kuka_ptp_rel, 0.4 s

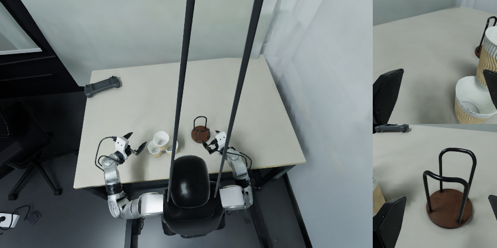R joints -12 -24 -12 -42 30 62 17, 310 -115 126, 83 47 -29, 49 -87 -3, 82. L joints -10 49 26 -5 -36 30 -54, 317 221 159, 76 -62 -20, -63 -77 1, 81. Camera -131 16 1049, 49 -2 -87, -8 -100 -2

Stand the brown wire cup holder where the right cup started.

R: PTP_REL {A1 -1.24, A2 2.89, A3 3.93, A4 6.69, A5 -4.71, A6 -3.71, A7 -3.83}
R: GRIP(81.8)
L: GRIP(82.0)
